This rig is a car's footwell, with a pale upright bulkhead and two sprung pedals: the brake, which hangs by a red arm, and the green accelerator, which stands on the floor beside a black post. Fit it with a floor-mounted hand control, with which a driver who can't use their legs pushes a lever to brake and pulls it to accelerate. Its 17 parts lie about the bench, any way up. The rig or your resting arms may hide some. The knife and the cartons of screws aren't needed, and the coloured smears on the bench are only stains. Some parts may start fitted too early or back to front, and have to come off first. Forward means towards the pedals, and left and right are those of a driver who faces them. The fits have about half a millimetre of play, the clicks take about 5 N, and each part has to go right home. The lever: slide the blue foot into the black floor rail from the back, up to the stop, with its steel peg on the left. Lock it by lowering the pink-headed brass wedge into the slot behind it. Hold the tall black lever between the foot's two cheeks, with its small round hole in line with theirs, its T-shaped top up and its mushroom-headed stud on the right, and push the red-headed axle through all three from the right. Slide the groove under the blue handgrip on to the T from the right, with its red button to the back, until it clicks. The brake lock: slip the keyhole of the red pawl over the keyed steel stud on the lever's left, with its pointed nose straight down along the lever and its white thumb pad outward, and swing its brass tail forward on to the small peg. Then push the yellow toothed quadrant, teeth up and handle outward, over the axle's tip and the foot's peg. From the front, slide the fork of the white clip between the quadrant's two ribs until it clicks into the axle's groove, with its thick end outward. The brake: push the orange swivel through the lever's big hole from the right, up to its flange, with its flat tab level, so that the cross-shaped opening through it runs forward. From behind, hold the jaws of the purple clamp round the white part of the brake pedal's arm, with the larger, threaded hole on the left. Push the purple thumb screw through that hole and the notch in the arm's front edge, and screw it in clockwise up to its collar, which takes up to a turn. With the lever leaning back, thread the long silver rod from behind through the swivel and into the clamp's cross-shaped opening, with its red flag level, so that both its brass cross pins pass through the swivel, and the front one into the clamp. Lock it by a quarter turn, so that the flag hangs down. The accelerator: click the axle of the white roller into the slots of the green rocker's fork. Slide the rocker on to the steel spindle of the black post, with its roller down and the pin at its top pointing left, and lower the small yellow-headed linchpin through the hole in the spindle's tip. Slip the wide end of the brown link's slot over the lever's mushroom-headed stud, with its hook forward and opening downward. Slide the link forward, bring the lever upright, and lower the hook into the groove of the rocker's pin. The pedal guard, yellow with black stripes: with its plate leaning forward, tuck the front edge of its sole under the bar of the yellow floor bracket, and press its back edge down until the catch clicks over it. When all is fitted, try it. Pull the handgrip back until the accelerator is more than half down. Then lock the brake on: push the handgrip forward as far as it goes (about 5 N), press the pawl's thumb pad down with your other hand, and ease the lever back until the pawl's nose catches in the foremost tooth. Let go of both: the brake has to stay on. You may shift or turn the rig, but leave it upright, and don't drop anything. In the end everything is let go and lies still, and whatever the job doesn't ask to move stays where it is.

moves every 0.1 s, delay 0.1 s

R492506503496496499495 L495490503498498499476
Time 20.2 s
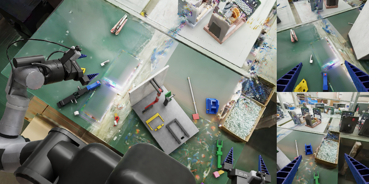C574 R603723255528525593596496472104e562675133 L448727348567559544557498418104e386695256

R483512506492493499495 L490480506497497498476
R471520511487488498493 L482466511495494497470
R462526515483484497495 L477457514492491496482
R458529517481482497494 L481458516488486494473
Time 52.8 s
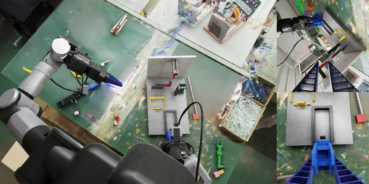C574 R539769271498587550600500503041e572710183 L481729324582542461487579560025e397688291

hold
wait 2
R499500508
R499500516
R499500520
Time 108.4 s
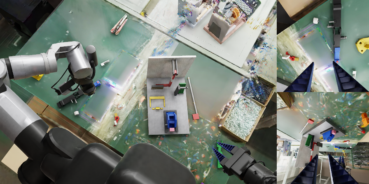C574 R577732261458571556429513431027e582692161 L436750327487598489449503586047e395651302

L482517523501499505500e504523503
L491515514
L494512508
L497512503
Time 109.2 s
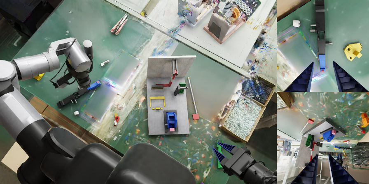C574 R577732261458571556429513431027e582692161 L430759335483598490448500585047e396659303

L501501499
L501501498
L501501498
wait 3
L499511498
L498522496
L496526494
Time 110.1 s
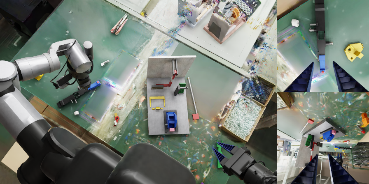C574 R577732261458571556429513431027e582692161 L430764334483598490448500586047e397661303

L496525495500500501500
L498515497
L499513497
L498514499
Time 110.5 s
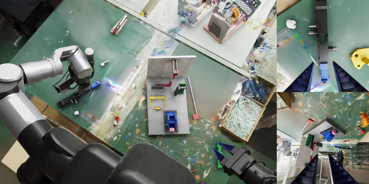C574 R577732261458571556429513431027e582692161 L429771333482598490448499586047e397666303

L498515496
L499508498
L499507499
L498508500
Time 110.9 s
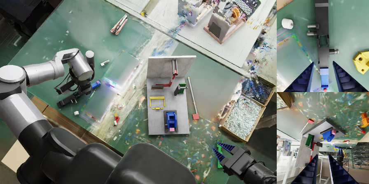C574 R577732261458571556429513431027e582692161 L428775333482598490448499585047e398668303

L498508498
L499506499
L500504499
L499504499
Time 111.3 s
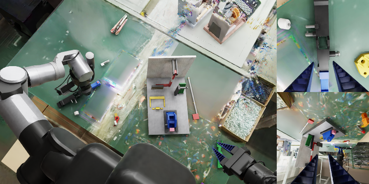C574 R577732261458571556429513431027e582692161 L428778332482598490448499585047e398670302

L499505499
L499505499
L499504499
L499503500500501500460
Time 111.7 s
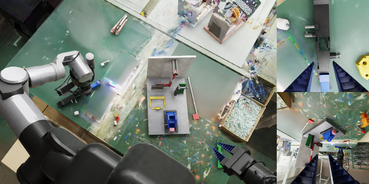C574 R577732261458571556429513431027e582692161 L427779332482598490448499585047e398671302

L500502500500501500460
L500501500500500500467
L500500500500500500479
L501500500500500500479
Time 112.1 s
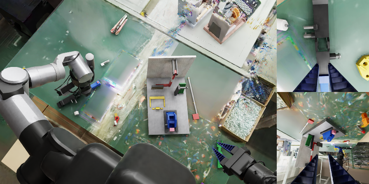C574 R577732261458571556429513431027e582692161 L427780332482598490449499586022e399671302

L501500499500500500479
hold
hold
hold
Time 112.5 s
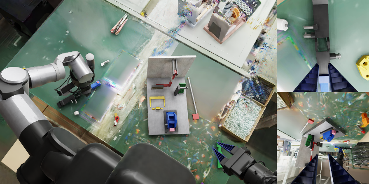C574 R577732261458571556429513431027e582692161 L427780332482598490449499586022e398670302

hold
L501489499
L501477499500501500490
L502477500501503500490
L505482499501505500490
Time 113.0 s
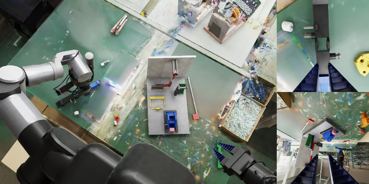C574 R577732261458571556429513431027e582692161 L428773331482598491450499587022e397667302

L509488495500509500490
L513492494500513500490
L521496489500521500490
L527498484500527500490
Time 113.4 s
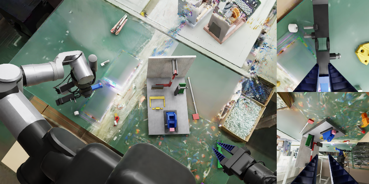C574 R577732261458571556429513431027e582692161 L432770328479598495468498595022e397665303

L532499481499529499490
L530499482500529499490
L530499482500529499490e508516502
L530499480499529500490e510519502
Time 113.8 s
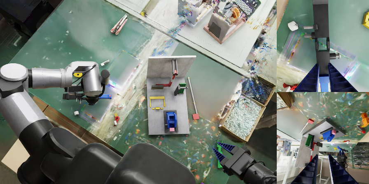C574 R577732261458571556429513431027e582692161 L444770320479598503511499599022e401669304

L531499481500528500490
L531499482500529500490
L531499482500529499490
L530499482500529499490
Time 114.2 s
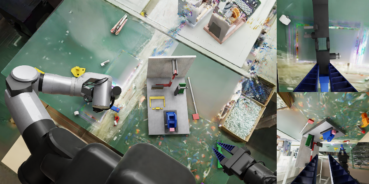C574 R577732261458571556429513431027e582692161 L457770312483598511551499586022e406676306

L529499481500529500490
L530499481500529500490e519519502
L530499482500529500490e519518501
L530499482500528500490
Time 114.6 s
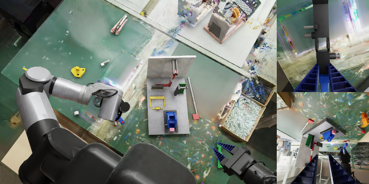C574 R577732261458571556429513431027e582692161 L468770304489598517582500557022e414682307

L530499482500529500490
L530499482500529499490
L529499482500529500490
L529499482500529500490
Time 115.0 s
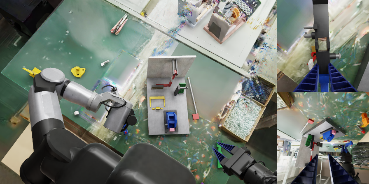C574 R577732261458571556429513431027e582692161 L480770295497598520599500517022e423687308

L527500485500525500490
L523501487500521500490
L516503492501515499490
L510506496501509499490
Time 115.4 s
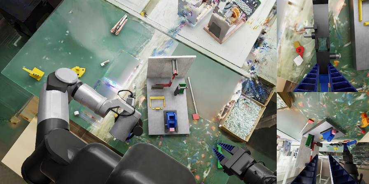C574 R577732261458571556429513431027e582692161 L489771289504598519599499486022e431689309

L505509498500505500490
L505511499500504500490
L503512500
L502512500
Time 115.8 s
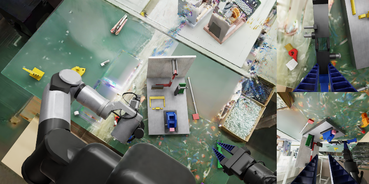C574 R577732261458571556429513431027e582692161 L491775288505598519598499480022e433691308

L501507500
L500502500
hold
hold
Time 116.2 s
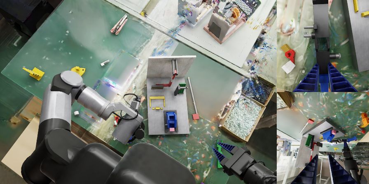C574 R577732261458571556429513431027e582692161 L491777288505598519598499480022e433692308

L500502502
L500504502
L499504501
L499504501
L500504501
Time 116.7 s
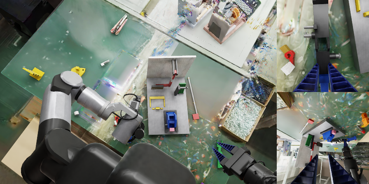C574 R577732261458571556429513431027e582692161 L491778288505598519598499480022e433692307

L500503501
L500503501
L500503501
L500502500
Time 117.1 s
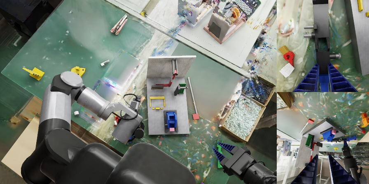C574 R577732261458571556429513431027e582692161 L491779289505598519598499480022e433692307

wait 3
L500500500
hold
L501500500500500500521
L501500500500500500521
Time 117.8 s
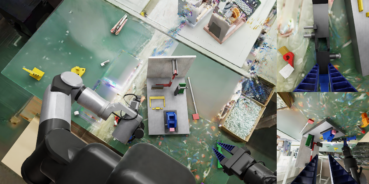C574 R577732261458571556429513431027e582692161 L491780289505598519598499480024e433692307

L500500501500500500517
hold
hold
hold
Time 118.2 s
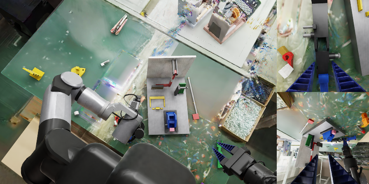C574 R577732261458571556429513431027e582692161 L491780289505598519598499480042e433692307

hold
L500496500
L500492499
L500488498
L500486498
L501482498
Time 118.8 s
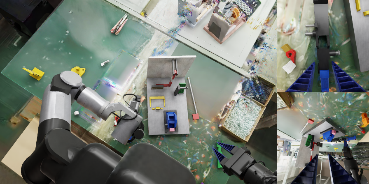C574 R577732261458571556429513431027e582692161 L490776287504598519598499480042e433691308

L501478497
L501475500496500500506
L502473504490500502506
L504473509489500502500
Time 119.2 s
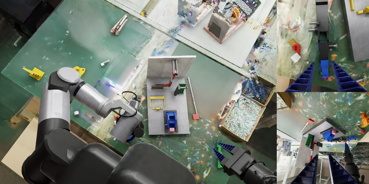C574 R577732261458571556429513431027e582692161 L489766286502599511598501479047e432686311

L505474509490500501500
L503483507492500501500
L504490507494500501500
L502497504496499501500
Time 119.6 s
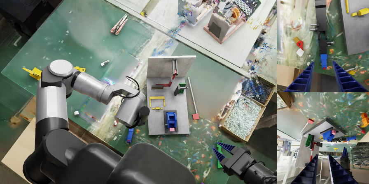C574 R577732261458571556429513431027e582692161 L490759288499600497598500478047e431680313

L502500504
hold
hold
hold
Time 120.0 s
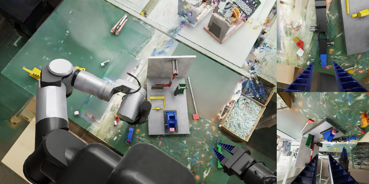C574 R577732261458571556429513431027e582692161 L491759289499600496598500479047e431681313

hold
L500511500
L500522499
L499527497
L499525497
L499515498
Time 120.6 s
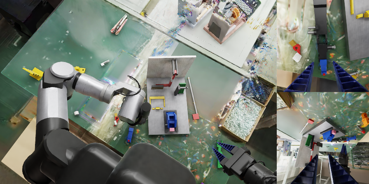C574 R577732261458571556429513431027e582692161 L491768289499600497598500480047e431684312

L499513498
L501515499
L499516497
L500509498
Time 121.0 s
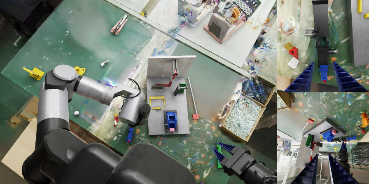C574 R577732261458571556429513431027e582692161 L491774289499600497598500480047e432686311

L500507498
L501507499
L500508498
L500506498e499508495
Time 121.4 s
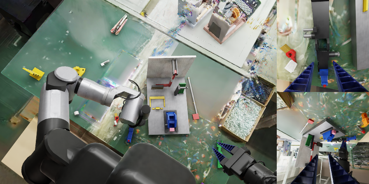C574 R577732261458571556429513431027e582692161 L491777289499600497598500480047e432688310

L500504498e498506496
L500504499
L501505499
L501505498
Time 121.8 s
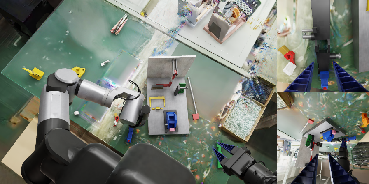C574 R577732261458571556429513431027e582692161 L491779289499600497598500480047e432690309

L500504498
L500503499499500500460
L500502499499500500460
L500500499500500500467
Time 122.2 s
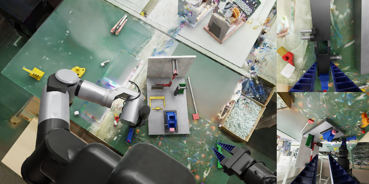C574 R577732261458571556429513431027e582692161 L491780289499600496598500480028e432690308

L500500499500500500473
L501500499500500500479
L500500499500500500479
L500500499500500500479
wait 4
L500490500
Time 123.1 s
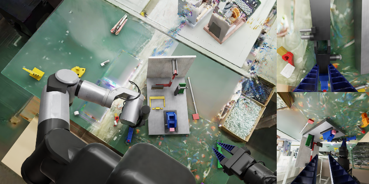C574 R577732261458571556429513431027e582692161 L491780288499600496598500480022e432690309

L500480500
L502482502
L502488502
L500494501
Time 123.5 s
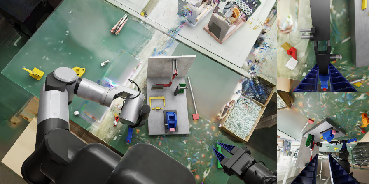C574 R577732261458571556429513431027e582692161 L491774288499600495598500480022e431688310

L501498501
hold
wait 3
L500502501
L500505501
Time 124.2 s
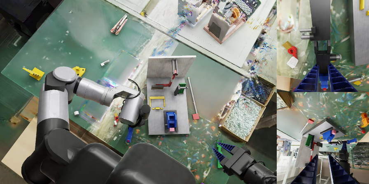C574 R577732261458571556429513431027e582692161 L491773288499600496598500480022e431688310

L500509500
L500511498
L499507498
L499503499
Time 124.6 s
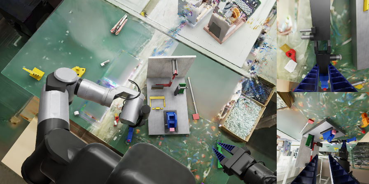C574 R577732261458571556429513431027e582692161 L491777288499600496598500480022e431689309

L500501499
hold
L500503499
L500505499
L500504499
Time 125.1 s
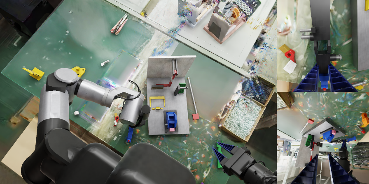C574 R577732261458571556429513431027e582692161 L491778288499600496598500480022e432689309

L500504499499501500490
L500505499
L499504498
L499503498
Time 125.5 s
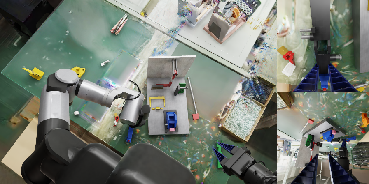C574 R577732261458571556429513431027e582692161 L491779288499600496598500479022e432690308

L500504499
L500503499
hold
hold
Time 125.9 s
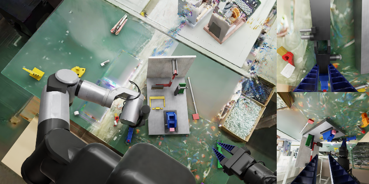C574 R577732261458571556429513431027e582692161 L491780288499600496598500479022e432690308

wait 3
L500500500
L500500500500500500521
L500500500500500500521
L500500500500500500517
hold
hold
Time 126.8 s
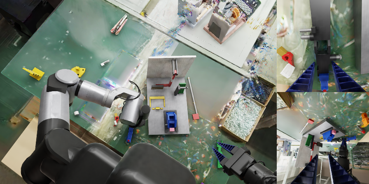C574 R577732261458571556429513431027e582692161 L491780288499600495598500479042e432690308

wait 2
L500496501
L500492501
L500488502
L501486502
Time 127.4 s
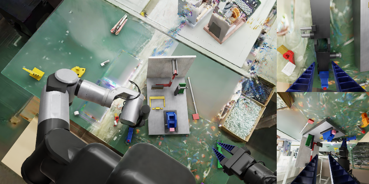C574 R577732261458571556429513431027e582692161 L490777288499600495598500479042e431689309

L501482503
L501477503
L503484498501505498494
L505493492501511497494
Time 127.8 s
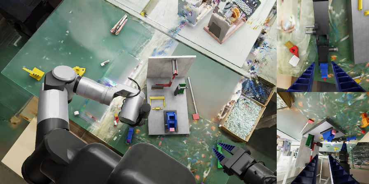C574 R577732261458571556429513431027e582692161 L491770288500600495597499476040e431687310

L507496484501518495492
L511494479501523493495
L511493475500525493493e504507497
L511493475500526493495e505508496
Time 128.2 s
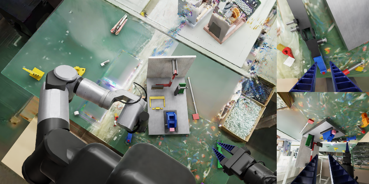C574 R577732261458571556429513431027e582692161 L495768280507600495584492447030e433687310

L510494473500525493493
L510494473501526493495
L511493474501526493500
L512493474500526493500
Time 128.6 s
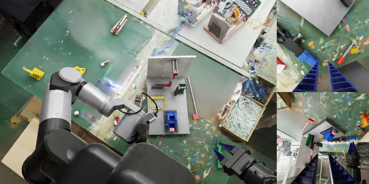C574 R577732261458571556429513431027e582692161 L499766269514599491557485419024e436689310

L511494476500525493500
L510494477501524493500e509505497
L508496481501519494500e507506496
L506498484500514496500
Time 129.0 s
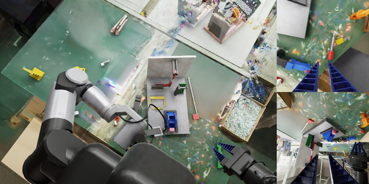C574 R577732261458571556429513431027e582692161 L503764259520597486525481405024e440690309

L505501489500511497500
L505503491500508498500
L504506494501505499500
L504508496501504499500
